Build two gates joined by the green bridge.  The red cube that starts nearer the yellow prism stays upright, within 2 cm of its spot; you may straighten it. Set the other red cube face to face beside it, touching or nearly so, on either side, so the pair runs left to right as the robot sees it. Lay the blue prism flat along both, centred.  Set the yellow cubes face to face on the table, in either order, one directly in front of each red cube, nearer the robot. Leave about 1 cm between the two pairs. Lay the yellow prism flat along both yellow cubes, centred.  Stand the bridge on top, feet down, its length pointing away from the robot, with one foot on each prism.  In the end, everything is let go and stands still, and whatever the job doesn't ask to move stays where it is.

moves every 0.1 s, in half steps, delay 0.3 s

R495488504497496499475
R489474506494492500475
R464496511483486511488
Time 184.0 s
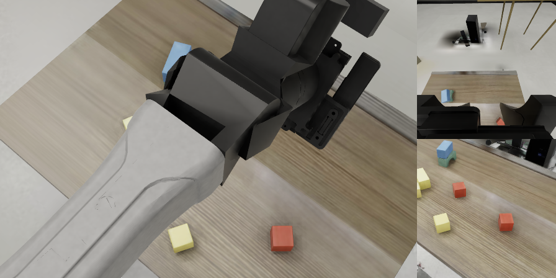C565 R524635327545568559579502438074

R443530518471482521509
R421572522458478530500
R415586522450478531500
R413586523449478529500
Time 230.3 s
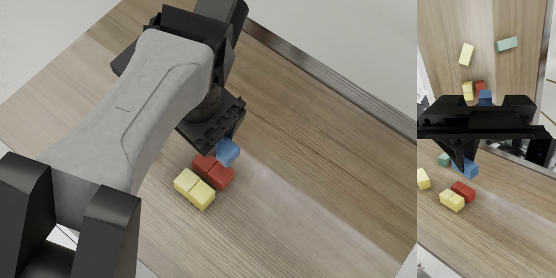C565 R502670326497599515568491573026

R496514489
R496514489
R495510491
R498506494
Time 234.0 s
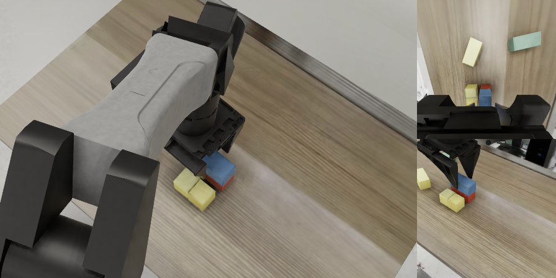C565 R500675325494599509565497576050

R426484548494542496500
R411516536485552499500
R412528527484560497500
R430514525490558495500
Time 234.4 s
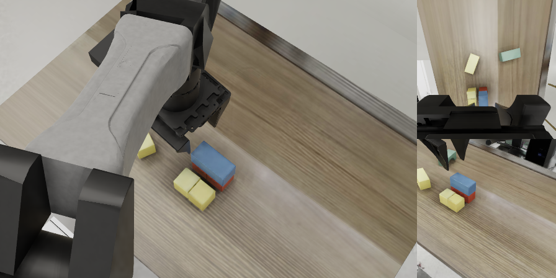C565 R491667333495599515569493572050

R444504529495552493500
R469514509495540493500
R484528486491530493500
R501520485493520492500
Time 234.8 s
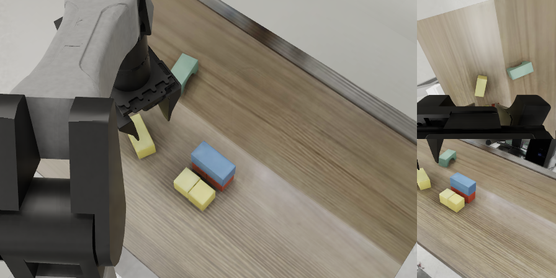C565 R475674338495600507583500555050

R508514482493512492500
R512508485495508493500
R512504487497504492500
R512504487497504492500
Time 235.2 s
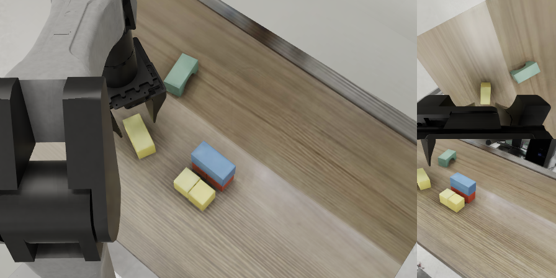C565 R472676338496600504589501546050

R513504489497502492500
R510500492498502494500
R507498495
R503498497
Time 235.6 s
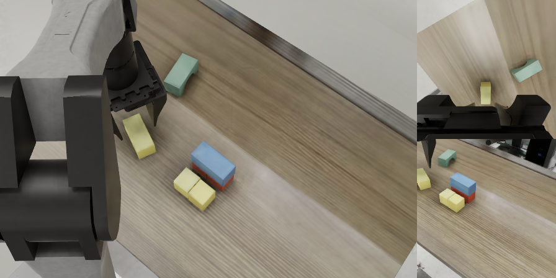C565 R472677337498600503590501544050

R503498497
hold
hold
hold
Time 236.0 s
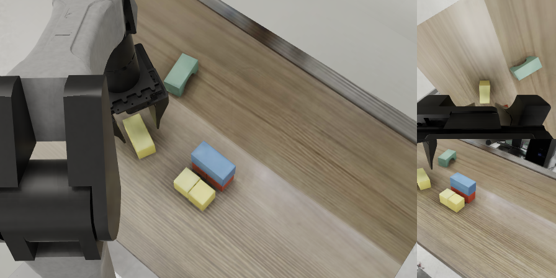C565 R473677337500600503590499544050

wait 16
R496508506
R493516509
R493528511498500501500
R492542513496500499500
R492548507491500499500
R492554501487500498500
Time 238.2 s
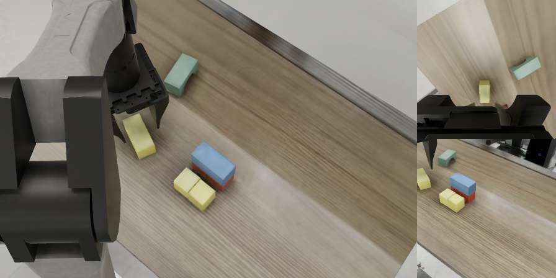C565 R473677338500600504590499544050

R493546498487500500500
R494540500489500500500
R494532500494500500500
R494528502
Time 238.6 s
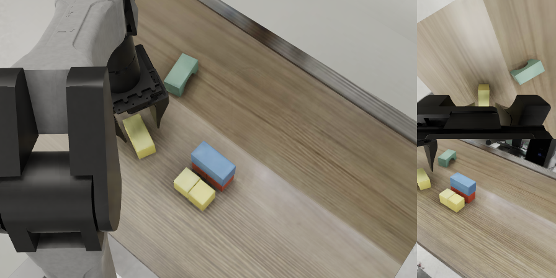C565 R473681338500600502590500544050

R494526502
R494524500494500500500
R494524500494500500500
R494524502494500500500
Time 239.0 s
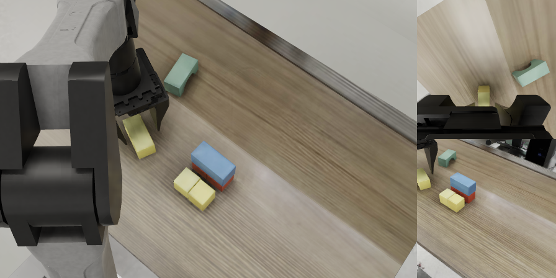C565 R473682338500600501590500544050

R494520502
R495512504
R498502505
R499500504
